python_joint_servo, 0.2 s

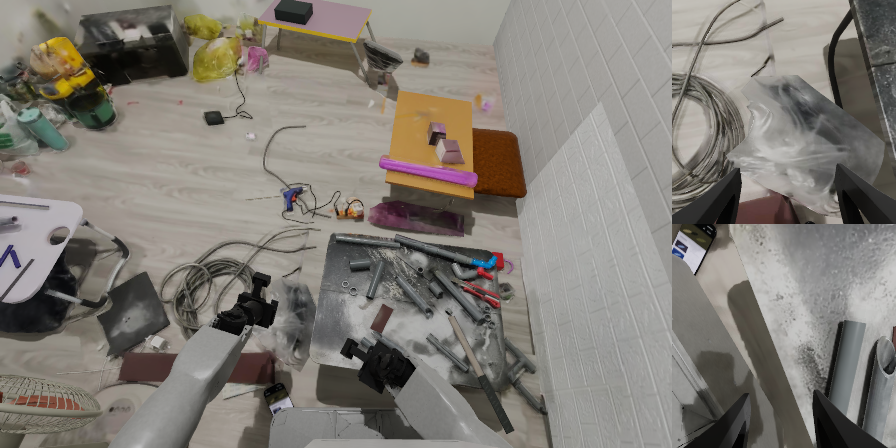R joints 13 -16 36 83 27 -39 29, 283 -23 102, 15 27 -95, 88 -48 1, 38. L joints -9 28 -23 -77 23 25 3, 452 267 130, 54 -17 -83, -31 -95 0, 58. Torso joints -418. Base. Camera 160 58 1083, 50 1 -86, 1 -100 0
right.servo_j([0.228, -0.279, 0.628, 1.453, 0.467, -0.683, 0.509])
right.gripper.move(0.038)
left.servo_j([-0.153, 0.493, -0.397, -1.347, 0.402, 0.441, 0.044])
left.gripper.move(0.058)
torso.move(-0.418)
base.move(0.000, 0.000, 0.000)

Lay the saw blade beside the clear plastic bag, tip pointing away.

right.gripper.move(0.039)
left.gripper.move(0.059)
base.move(-0.001, 0.009, 0.020)
